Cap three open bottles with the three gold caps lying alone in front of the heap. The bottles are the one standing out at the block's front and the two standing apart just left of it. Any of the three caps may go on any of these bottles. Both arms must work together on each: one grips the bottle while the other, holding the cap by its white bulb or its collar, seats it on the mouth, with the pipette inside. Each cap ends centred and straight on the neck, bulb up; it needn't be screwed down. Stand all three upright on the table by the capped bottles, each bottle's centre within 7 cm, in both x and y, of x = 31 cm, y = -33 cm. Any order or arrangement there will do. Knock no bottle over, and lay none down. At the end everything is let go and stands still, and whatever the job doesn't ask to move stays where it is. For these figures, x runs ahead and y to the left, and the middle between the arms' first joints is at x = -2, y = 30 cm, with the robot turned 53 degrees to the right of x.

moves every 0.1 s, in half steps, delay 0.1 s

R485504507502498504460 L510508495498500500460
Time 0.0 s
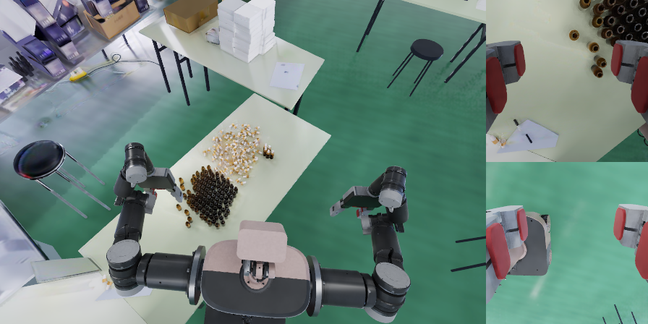C558 R623777350498600503600502491104e643725322 L414775368501600500600499492104e390722346

R477512512503498506460 L523514492496502500460
R448520529509492511482e515510489 L540530480492504501485e496502500
R423528543514488519484e515522485 L556542471488504501495e500504500
R412534550514488521500 L563556462484506503517
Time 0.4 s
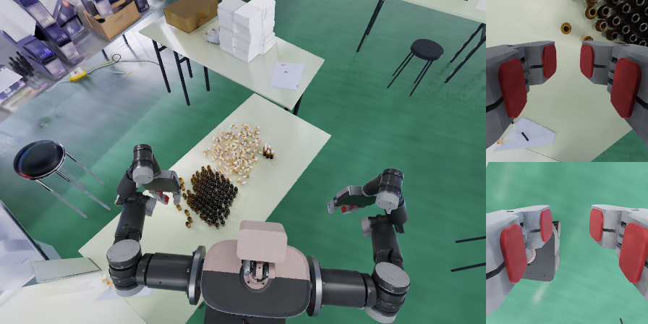C558 R610780357487599510599513498047e643729321 L421781364499600494599500489050e392724347

R404536553516486521500 L573562457482506504500
R396534555518486524500 L563562464486506501505
R396532555518486524500 L550558474490504501500e524528498
R396532551520484522500 L529544485e508518495
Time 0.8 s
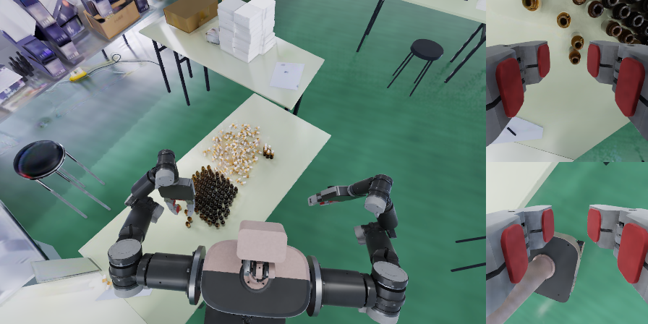C558 R586786371467592522594531513047e639740318 L433795356497598483599500486046e398730347

R394532550522484522500 L508532497
R392532548524484522500 L506514501500500498505
R393536544526482522500 L504502502
R393538534528482520500 L504498504
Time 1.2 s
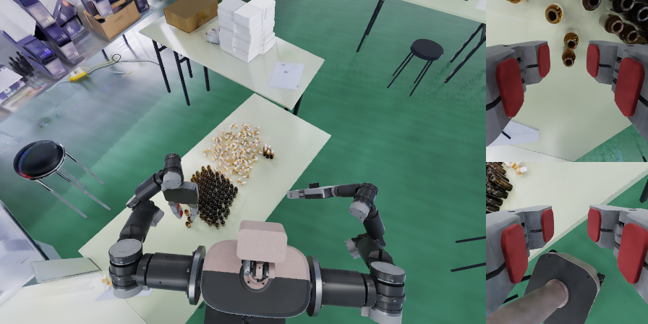C558 R561790383447578535584542534047e633754310 L434799355497598482599501485045e398733346

R396542523528484520500 L506498503
R402544509528484518500 L506498503502500500505
R409544498527484514500e503544425 L506498503
R420544483527484512500e532526429 L504498502
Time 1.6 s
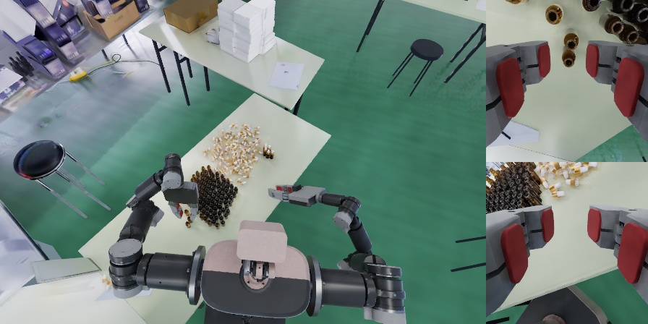C558 R538795388432558544572543555047e629766296 L434799355497598482599501485044e398733346

R431544472527486508500 L502498502500500500506
R431550448531486505500
R428548432535484505500e548502433
R444550417532486499500
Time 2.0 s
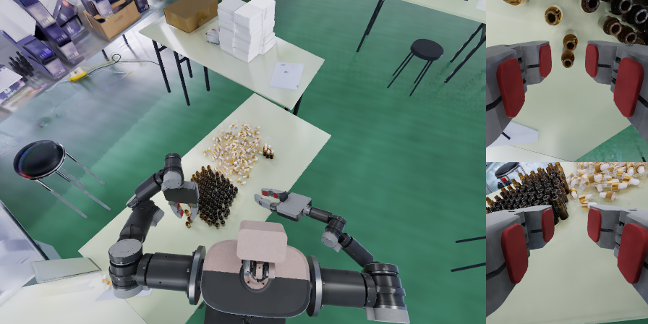C558 R521801380423541550563531572047e636770281 L434799355497598482599501485045e398733346

R454540414532486495500 L500500500500500500505
R462530407530486493500e503508421
R469526400529488491500
R483528421521492490500
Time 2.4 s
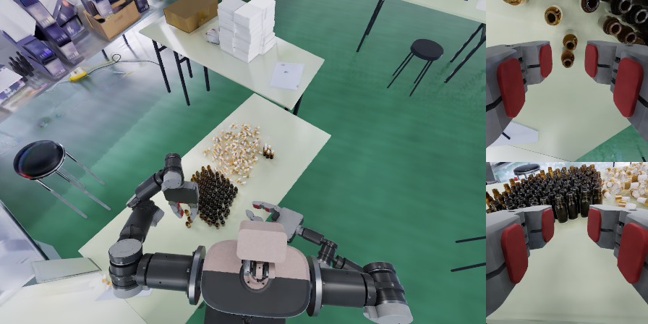C558 R512805361420531552557509582047e637772267 L434799355497598482599501485047e398733346

R491526445511494491500
R498518472504496496500
R501512490
R503512494 L500500500500500500506
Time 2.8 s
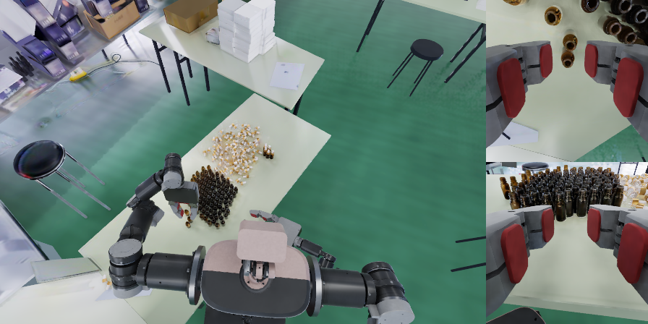C558 R511806355419530551554503584047e636772259 L434799355497598482599501485051e398733346

R503512494
R501512494
R501512494
R502506496 L500500500500500500505
